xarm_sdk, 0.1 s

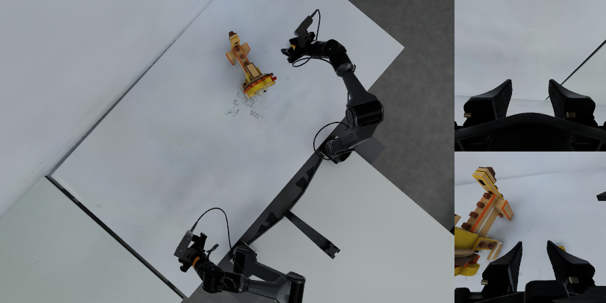R 414 -448 119, 63 12 -77, 3 -99 -13, 47. L 214 367 170, 56 10 -82, -18 98 0, 56. Camera 284 52 1340, 3 -3 -100, -75 -66 0
right.set_servo_cartesian([414.4, -448.2, 119.2, -170.6, -39.0, -4.0])
right.set_gripper_position(401)
left.set_servo_cartesian([213.7, 366.6, 169.6, -179.7, 34.4, -169.5])
left.set_gripper_position(474)

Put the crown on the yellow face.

right.set_servo_cartesian([402.9, -477.3, 94.7, -173.0, -41.6, -2.9])
right.set_gripper_position(414)
left.set_servo_cartesian([213.6, 366.8, 169.7, -179.7, 34.4, -169.5])
left.set_gripper_position(481)
